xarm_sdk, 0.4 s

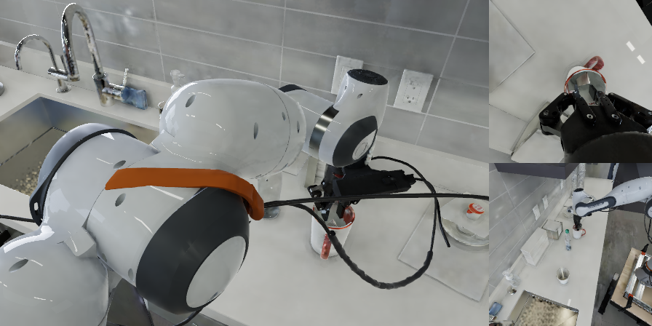R 665 5 276, -2 1 -100, -83 56 3, 33. Camera 91 -242 950, 56 50 -66, 67 -74 0
arm.set_servo_cartesian([665.1, 4.7, 276.1, 178.5, -0.2, -124.1])
arm.set_gripper_position(317)

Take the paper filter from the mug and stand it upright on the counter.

arm.set_servo_cartesian([664.1, 3.8, 268.3, 180.0, -0.1, -125.5])
arm.set_gripper_position(321)
